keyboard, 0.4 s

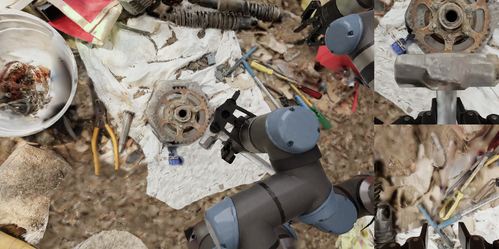R 502 703 378, -13 99 -4, 19 -2 -98, 40. L 244 674 41, 0 100 0, 55 0 84, 25. Camera 899, 19 98 12, 98 -19 0

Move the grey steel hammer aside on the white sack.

R> x1 L> a35 f20 s2 q6 x25
